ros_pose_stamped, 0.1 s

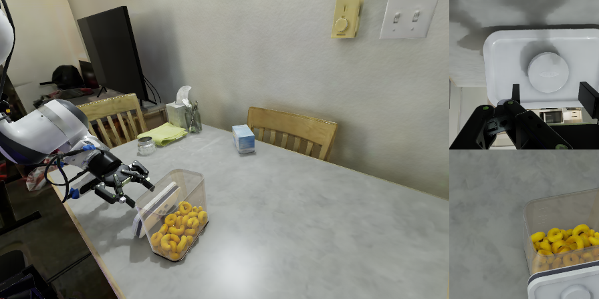R 469 66 83, 25 -82 -52, 96 29 0, 67. Camera 295 -442 464, 62 63 -47, 68 -73 -7
pose: {position: {x: 0.4694, y: 0.0655, z: 0.0827}, orientation: {x: 0.518, y: 0.702, z: -0.291, w: 0.393}}
gripper: {position: 0.0674}

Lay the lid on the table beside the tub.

pose: {position: {x: 0.4735, y: 0.0594, z: 0.0685}, orientation: {x: 0.521, y: 0.707, z: -0.281, w: 0.388}}
gripper: {position: 0.0682}
